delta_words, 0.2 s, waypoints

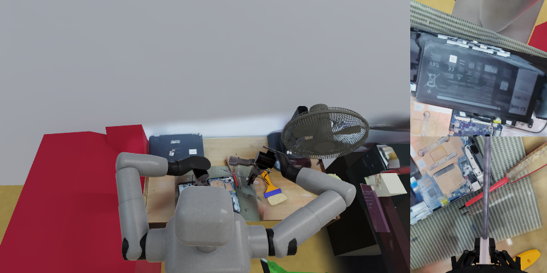R 227 1220 510, -14 99 5, 33 0 94, 14. L -29 1254 465, 0 100 0, -92 0 -38, 11. Camera 1293, -1 84 54, 100 1 0

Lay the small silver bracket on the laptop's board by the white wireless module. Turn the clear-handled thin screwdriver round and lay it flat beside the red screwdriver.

R left 3 up 1 away 8 tipaway 1 ccw 9 close 14 L left 1 down 8 near 1 tipaway 0 close 11
